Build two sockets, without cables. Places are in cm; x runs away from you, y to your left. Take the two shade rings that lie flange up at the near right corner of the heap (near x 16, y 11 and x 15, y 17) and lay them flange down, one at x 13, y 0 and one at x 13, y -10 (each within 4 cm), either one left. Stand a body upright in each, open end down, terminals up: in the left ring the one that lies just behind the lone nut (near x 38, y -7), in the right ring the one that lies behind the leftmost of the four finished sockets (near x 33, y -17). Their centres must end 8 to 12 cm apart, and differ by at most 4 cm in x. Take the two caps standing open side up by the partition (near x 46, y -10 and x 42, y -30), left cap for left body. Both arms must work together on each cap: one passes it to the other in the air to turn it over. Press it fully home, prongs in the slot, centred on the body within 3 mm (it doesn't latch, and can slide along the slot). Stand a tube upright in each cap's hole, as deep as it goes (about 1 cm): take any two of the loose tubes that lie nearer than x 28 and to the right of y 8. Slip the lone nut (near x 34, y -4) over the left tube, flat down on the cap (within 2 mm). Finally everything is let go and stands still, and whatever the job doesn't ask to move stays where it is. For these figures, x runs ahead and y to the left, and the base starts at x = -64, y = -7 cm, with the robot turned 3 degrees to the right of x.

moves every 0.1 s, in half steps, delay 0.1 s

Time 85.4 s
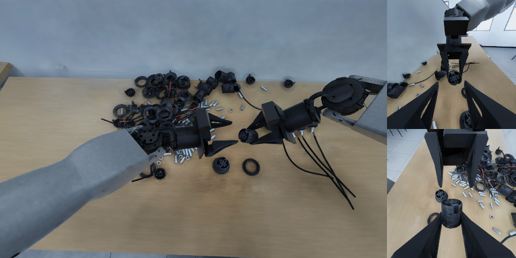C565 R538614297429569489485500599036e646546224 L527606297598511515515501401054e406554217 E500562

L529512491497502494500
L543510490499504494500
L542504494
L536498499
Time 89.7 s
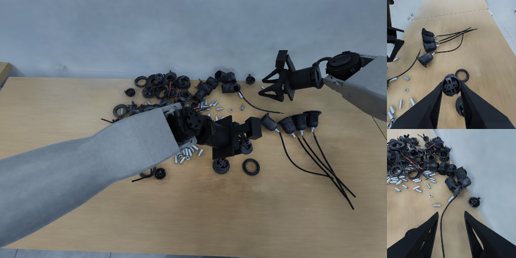C565 R559624349433568531542500591053e630552235 L536618291576566500495505400036e410552230 E500562

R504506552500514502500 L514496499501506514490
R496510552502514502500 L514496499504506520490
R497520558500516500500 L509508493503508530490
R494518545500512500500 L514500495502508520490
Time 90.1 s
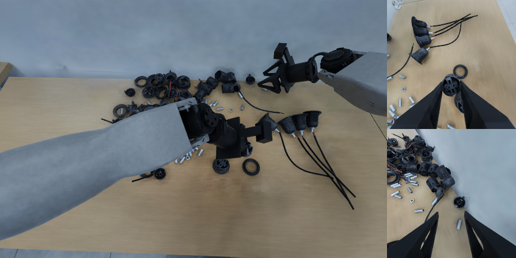C565 R561626359437567538551500586053e623552239 L537620290566575498491505400036e412552235 E500562

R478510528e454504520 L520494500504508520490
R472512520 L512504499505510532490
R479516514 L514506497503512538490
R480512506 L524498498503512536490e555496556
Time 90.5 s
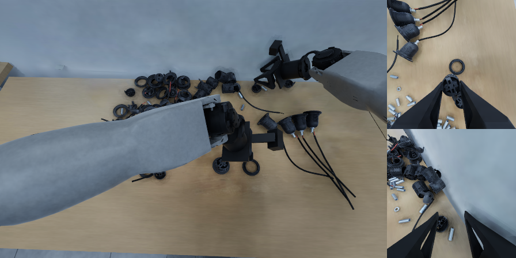C565 R561630366439567543557500582053e614553244 L538623288549587495484503401036e417551242 E500562

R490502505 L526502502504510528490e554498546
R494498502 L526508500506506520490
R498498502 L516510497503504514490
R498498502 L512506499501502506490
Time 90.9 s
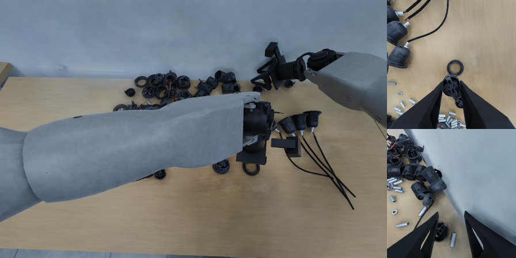C565 R558632367439567542557500582053e611553245 L542624286529595494477501403036e427550251 E500562

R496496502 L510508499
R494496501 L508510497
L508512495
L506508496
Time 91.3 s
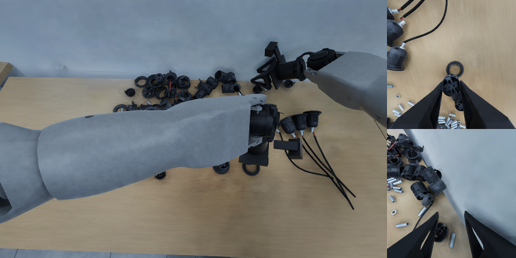C565 R558632367439567542557500582053e611553246 L544626286526596493476500403036e430551252 E500562

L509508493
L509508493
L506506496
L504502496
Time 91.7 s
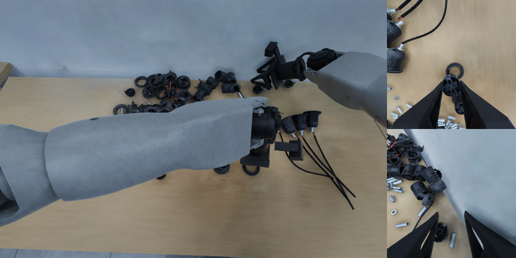C565 R558632367439567542557500582053e611553246 L545628285526596493476500403036e431552252 E500562

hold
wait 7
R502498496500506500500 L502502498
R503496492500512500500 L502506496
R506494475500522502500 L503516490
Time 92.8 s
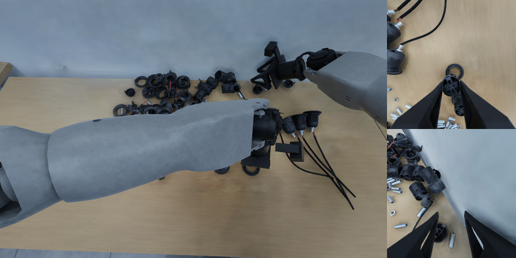C565 R558631367440567544558499581053e612554244 L545628285526596494476500403036e432552252 E500562

R515498463498532502500 L507522485
R520502452496536500500 L509524483
R516502449496538500500 L511520485
R510498449498538502500 L509512491
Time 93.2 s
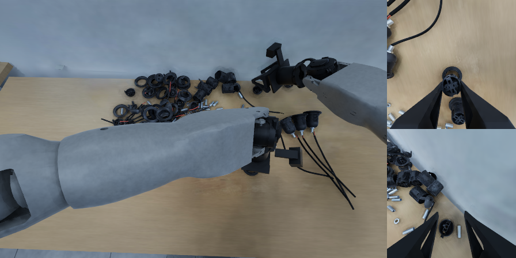C565 R560629363452567557576499565053e616560233 L546632282526596494477500403036e433554250 E500562

R506498447498536502500 L508508497
R504500450498536502500 L502504500
R504502453498534502500 L498502500498500496490
R495502468496520502500 Le495506486
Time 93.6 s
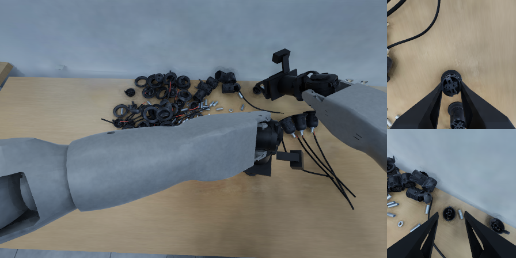C565 R563627356468566568590498544053e617566220 L548634281526596494477500403036e434555249 E500562

R485510483496512504500 L494502502497500492490e488508479
R492508501500516502500e463516487 L490502503495500486490
R497508508500512502500e465510495 L488504499495500488490
R490514505 L482506502495498492490
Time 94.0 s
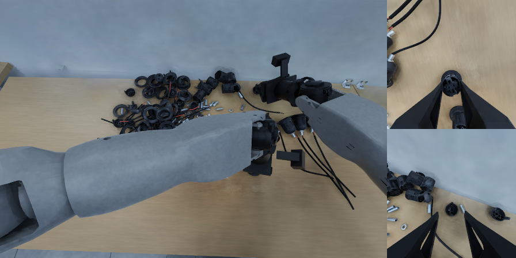C565 R563628354477566571595499531053e611571214 L549634282533594492474501403036e433557246 E500562

R492516505 L490504501495498492490
R499510510 L494500501495498492490
R501504508 L494500501496498496490
R497498510 L492500501495498492490
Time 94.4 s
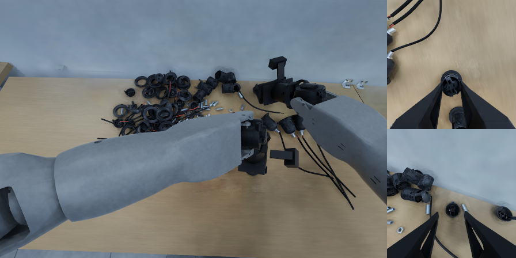C565 R562632354478567570595500530053e608571215 L548635282538592491475501403036e431557244 E500562

R499500508 L492498503495498486490
R499500506 L488502503495498490490
L486506499496498494490
L494500501
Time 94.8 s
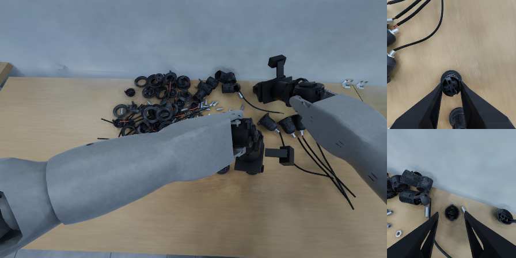C565 R562632355478567571596500530053e607571216 L547635282544589489475500403036e429558242 E500562

L498498498
L496496500
L498496502
L496498502
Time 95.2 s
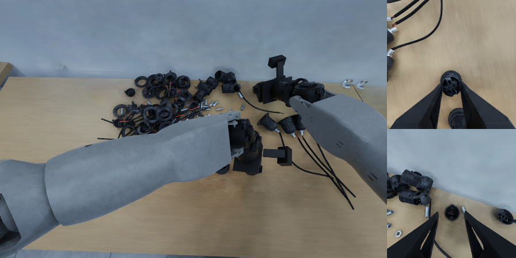C565 R562632355478567571596500530053e607571216 L546635282545589488475500403036e429558242 E500562

hold
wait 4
R500502502500504500494
R499506506500510500494 L500500500
R497518510500518500500
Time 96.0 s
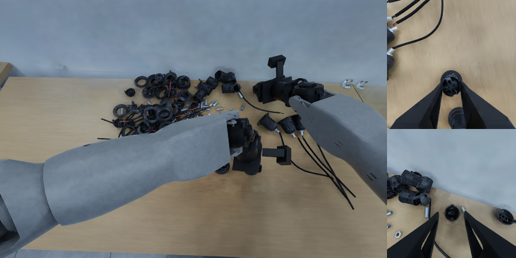C565 R562632356478567571596500529052e607571216 L546635282545589488476499403036e428558241 E500562

R493526513500522502500 L500502498
R491534507500514502500 L502500498500500500517
R488538501498506502500 L502500500500500500517
R498526500 L500500500500500502513
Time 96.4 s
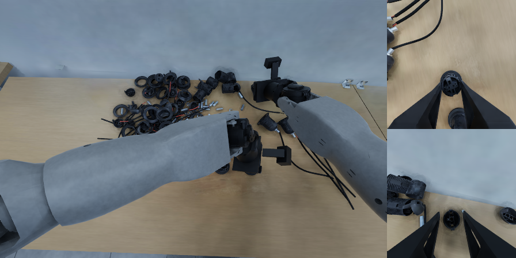C565 R561637359487566574599500517047e599573218 L546635282545589488476499403044e428558241 E500562

R502516500
L500494500
R502498502 L500490502
L498480502
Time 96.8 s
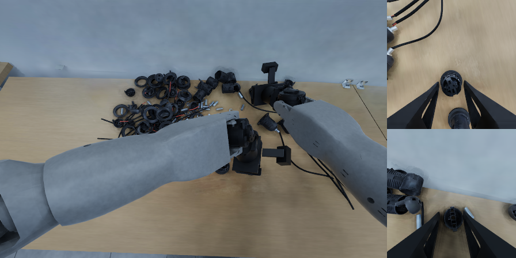C565 R561640358488567573599500517047e597573218 L546636282545589488476499403051e428558241 E500562

L496474502
L494472502
L493478507
L494482504
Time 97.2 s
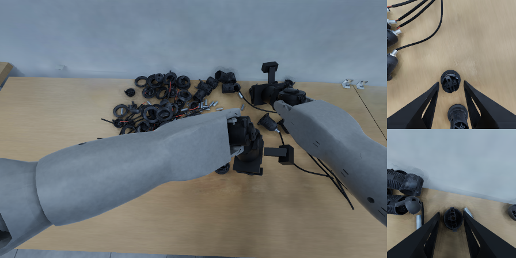C565 R561640358488567573599500517047e597573219 L546632282545589488476499403051e427557242 E500562

L496484502
L496482502
L496480504
L496486504
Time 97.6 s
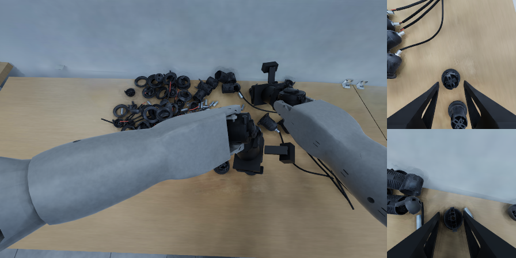C565 R561640358488567573599500517047e597573219 L545629282545589488475499403051e426556242 E500562

L496492502
L498496500
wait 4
R502498500
R504498500
R508498497
R508498497
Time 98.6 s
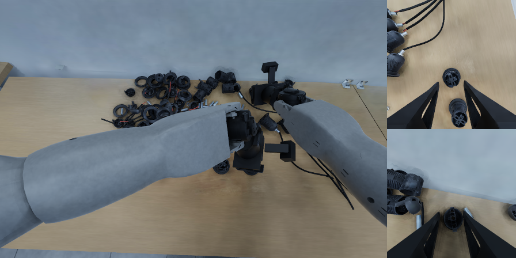C565 R561640358488567573599500517047e597573218 L545628283544589488476499403051e426555243 E500562

R510500499
R508502497
R504500498500500500477
R504498500500500500477
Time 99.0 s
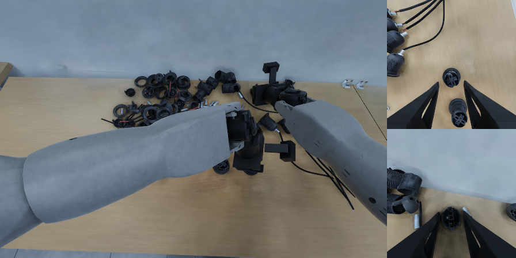C565 R562641358488567573599500517042e598573218 L545628283544589488476499403051e425555243 E500562

R504500500500500500488
R504500500500500500490
R502498500500500500490
R502498500500500500490
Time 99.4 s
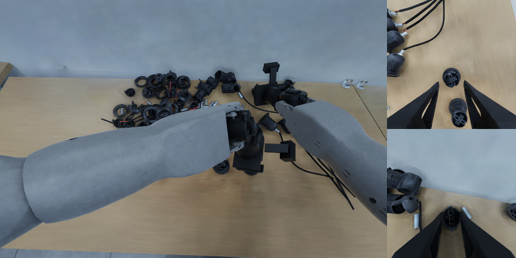C565 R562641358488567573599500517035e598573218 L545628283544589488476499403051e425555243 E500562

R502490496 L500492504501500494496
R501482492 L499484506503500490500
R503462484 L497468512508500477500
R504448476500500502490 L495460512509500469500
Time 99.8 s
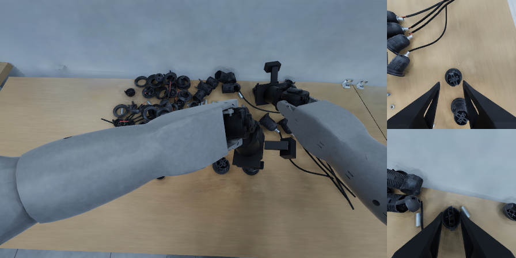C565 R562638357487567573599500517035e600573216 L545625285549586490476503403047e423555242 E500562

R501446470501496512490 L491458509509500465500
R501454464502494522490 L489458509511498465500
R500464458501492530490 L493454511511498463500
R498470456501492534490 L493452509511500463500
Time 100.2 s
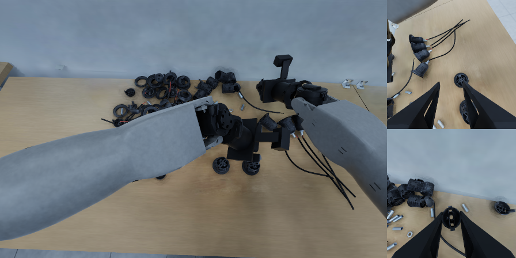C565 R562628353480564574598509519035e604574210 L545616288567574496478515404047e416554236 E500562

R496470456501490536490 L493454511511500463500
R496470456501490538490 L493452511511498463500
R496470458501492538490e514502455 L493454513511498465500
R497468460501492536490e508502457 L495454510511500465500
